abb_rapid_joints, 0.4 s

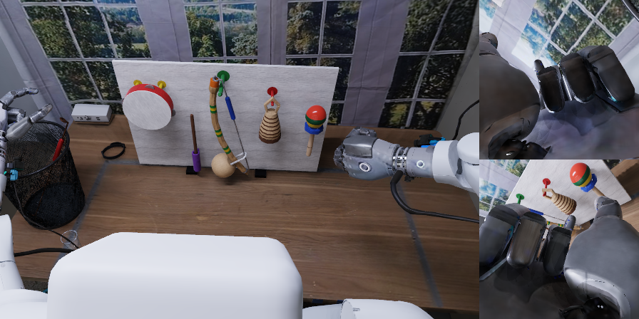R joints -79 -63 51 -135 -116 54 -44, 466 -298 381, 94 -9 -32, -8 -100 5, 36, tips -47 -145 227, -43 -190 227, -17 -149 123, 4 -150 118, 19 -160 112. L joints 51 21 -33 -91 2 -16 -18, 615 462 395, 72 -69 -12, 70 70 14, 59, tips -76 126 226, -76 196 226, -34 144 125, -13 145 122, 3 152 114. Camera -144 -37 954, 71 0 -71, 0 -100 0
T_ROB_R: MoveAbsJ [-79.1,-63.1,51.0,-134.8,-115.7,53.6,-44.1], vmax, fine, tool0;
T_ROB_R: g_MoveTo 36.4;
T_ROB_R: Set_thumb [-47.1,-145.4,227.3];
T_ROB_R: Set_index [-42.7,-189.8,227.0];
T_ROB_R: Set_middle [-16.7,-148.7,122.8];
T_ROB_R: Set_ring [3.8,-149.8,117.8];
T_ROB_R: Set_little [18.9,-159.9,111.7];
T_ROB_L: MoveAbsJ [51.2,21.2,-33.3,-90.9,1.7,-15.9,-17.8], vmax, fine, tool0;
T_ROB_L: g_MoveTo 58.6;
T_ROB_L: Set_thumb [-75.9,125.7,225.6];
T_ROB_L: Set_index [-75.9,196.2,225.6];
T_ROB_L: Set_middle [-34.5,144.2,124.5];
T_ROB_L: Set_ring [-12.6,144.6,121.8];
T_ROB_L: Set_little [3.4,152.5,113.6];

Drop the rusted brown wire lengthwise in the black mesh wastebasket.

T_ROB_R: g_MoveTo 38.4;
T_ROB_R: Set_thumb [-47.1,-145.6,227.3];
T_ROB_R: Set_index [-42.5,-189.1,226.9];
T_ROB_L: MoveAbsJ [58.5,18.7,-36.4,-110.3,-0.6,-3.9,-18.4], vmax, fine, tool0;
T_ROB_L: g_MoveTo 61.2;
T_ROB_L: Set_thumb [-75.8,126.0,225.6];
T_ROB_L: Set_index [-75.7,195.9,225.6];
T_ROB_L: Set_little [3.3,152.6,113.5];
